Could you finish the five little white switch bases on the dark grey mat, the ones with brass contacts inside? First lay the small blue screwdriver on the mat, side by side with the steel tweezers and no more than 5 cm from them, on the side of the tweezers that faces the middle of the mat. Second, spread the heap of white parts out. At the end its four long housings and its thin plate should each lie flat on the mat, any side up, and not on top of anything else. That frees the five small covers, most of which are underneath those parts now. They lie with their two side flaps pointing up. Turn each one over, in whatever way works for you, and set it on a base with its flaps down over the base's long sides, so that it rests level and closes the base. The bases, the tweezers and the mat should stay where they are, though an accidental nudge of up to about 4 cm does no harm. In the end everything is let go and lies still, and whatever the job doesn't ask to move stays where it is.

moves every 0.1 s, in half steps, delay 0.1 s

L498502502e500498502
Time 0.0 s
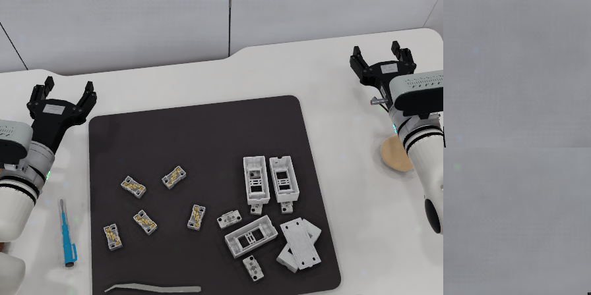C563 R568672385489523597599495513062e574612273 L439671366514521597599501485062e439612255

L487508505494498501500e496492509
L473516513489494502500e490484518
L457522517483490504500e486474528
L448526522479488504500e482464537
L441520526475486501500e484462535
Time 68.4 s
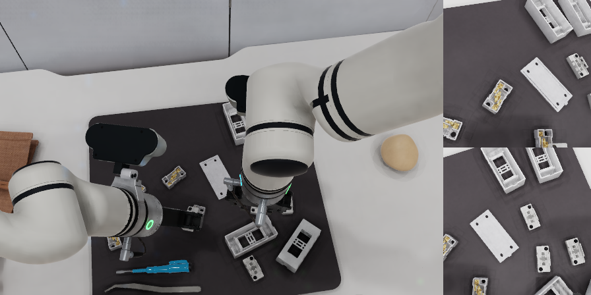C563 R514675313503599514599500483033e543550291 L489687312535590526592472473020e422580272

L484486480
L488492489
L490494492
L492492490
L492492490
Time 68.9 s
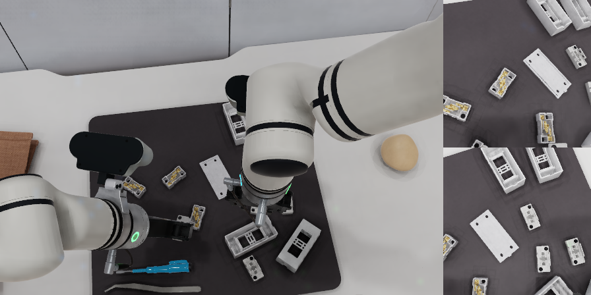C563 R514675313503599514599500483033e543550291 L486684308535590526592473473020e417578269

L492494490
L490494490
L490494490
L493496494
hold
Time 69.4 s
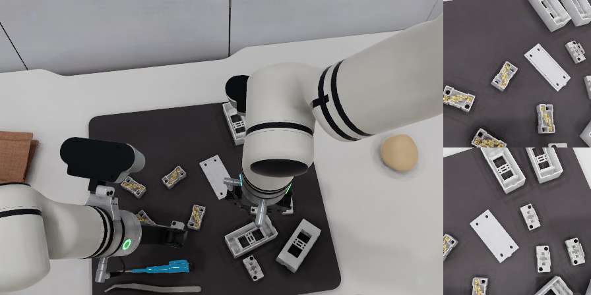C563 R514675313503599514599500483033e543550291 L484683305535590526592473473020e414578267

hold
hold
L507504514
L513510525
L524518542
L527524547
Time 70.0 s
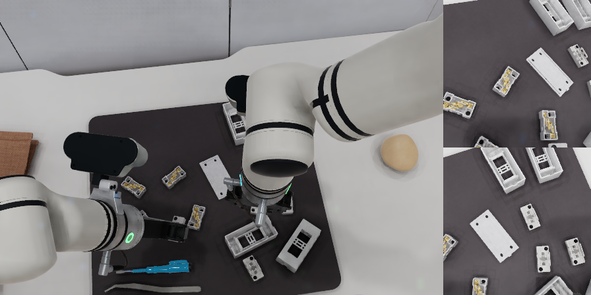C563 R514675313503599514599500483033e543550291 L485684309534590526592473473020e416578269

L521516533
L519516527
L515520526
L512514519
L509510508
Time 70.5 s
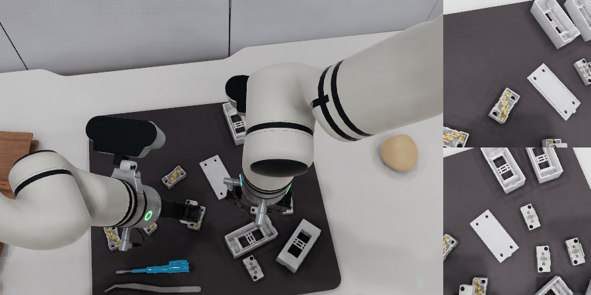C563 R514675313503599514599500483033e543550291 L489689317534590526592473473020e424580273

L505510505
L503510503
L504510501
L502510498
L500512498
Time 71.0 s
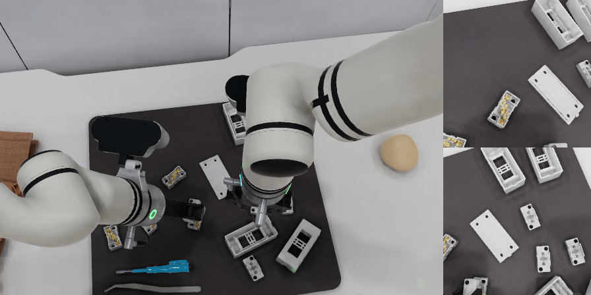C563 R514675313503599514599500483033e543550291 L490691317534590526592473473020e426582274

L500510500
L502508500
L504504499
L507502497
L507500497
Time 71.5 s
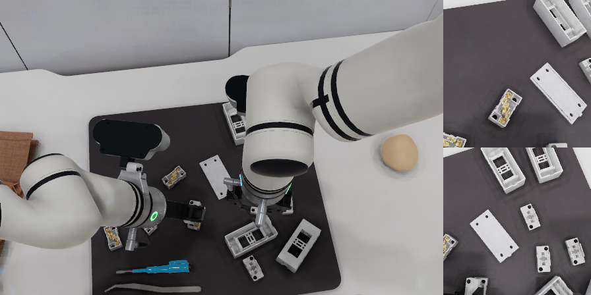C563 R514675313503599514599500483033e543550291 L490693318534590526592473473020e427583273

L507500495
L505500495
L503500495
L503500495
L503500497
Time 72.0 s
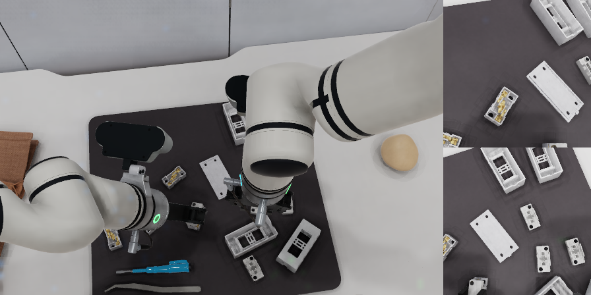C563 R514675313503599514599500483033e543550291 L491693317534590526592473473020e427584273

L504502499
L504504501
L504504501
L504504501
L506502499
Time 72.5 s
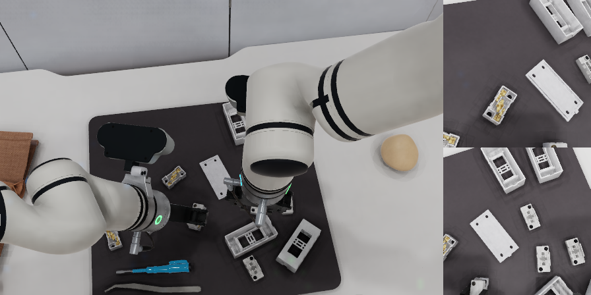C563 R514675313503599514599500483033e543550291 L491693316534590526592473473020e427584273

L504502499
hold
hold
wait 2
L502500500500498500514
L502500500500498500512
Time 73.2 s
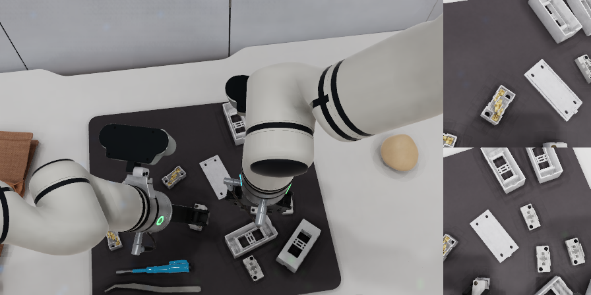C563 R514675313503599514599500483033e543550291 L492694316534590526592473473020e428584273

L502500498500500500510
hold
hold
hold
hold
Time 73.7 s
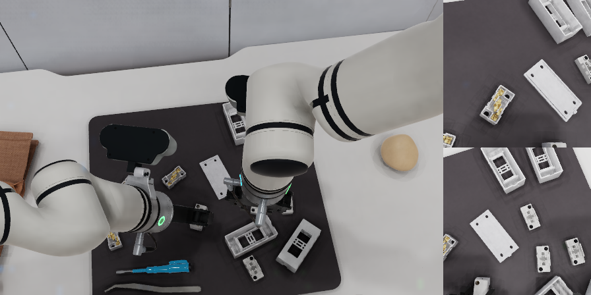C563 R514675313503599514599500483033e543550291 L492694316534590526592473473030e428585273

L500494500
L500488500
L497484503
L497484503
L496470499502504500500
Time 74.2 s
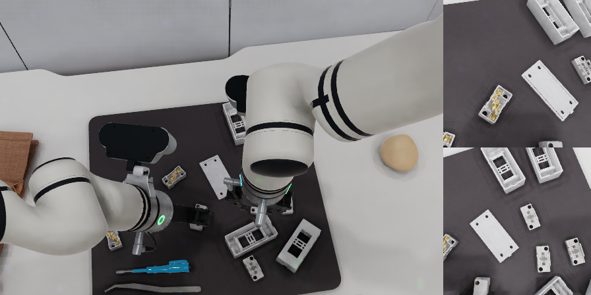C563 R514675313503599514599500483033e543550292 L492692316534590526592472474030e427583273

L493458494504506501500
R501510506 L484444488507512504500
R501522515 L478438477509520504500
R503524513 L479446481509518504500
R507536516 L476448478511518504500
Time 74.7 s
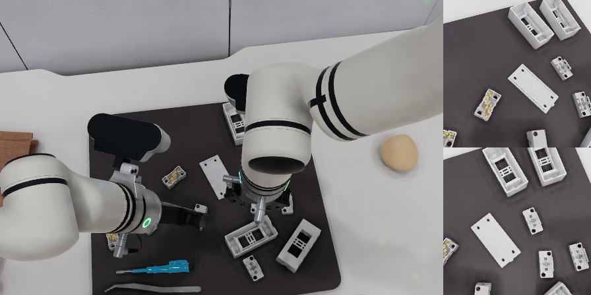C563 R514677315502599515599500484033e543553292 L490680312536590526590475463030e420574272

R507548524 L475444472513522507500
R510546521 L475450474511520506500
R507546514 L479460481507514504500
R505542513 L485470486506512501500
R504540511 L488476489506510501500
